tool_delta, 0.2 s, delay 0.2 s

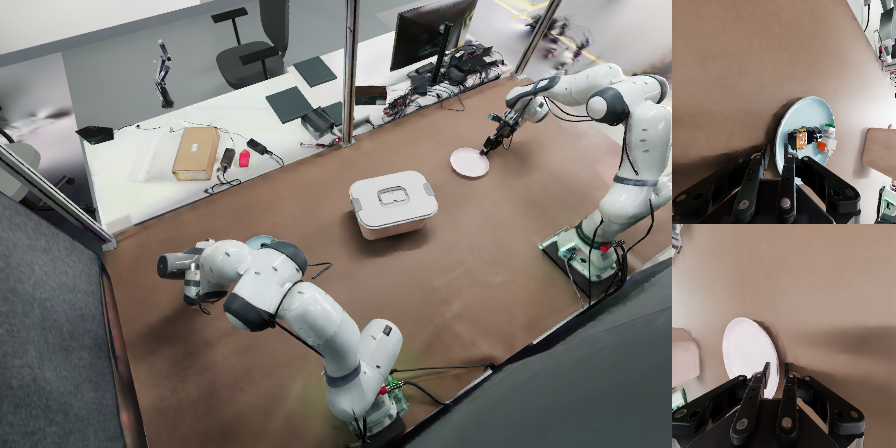R 731 1216 1142, -48 83 -28, 73 55 40, 24. L -376 1217 534, 43 83 36, 64 -56 52, 23. Camera 1243, 0 86 52, 100 0 0

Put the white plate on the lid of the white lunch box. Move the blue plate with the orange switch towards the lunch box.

R500500501500500500501 L497500505501499500501
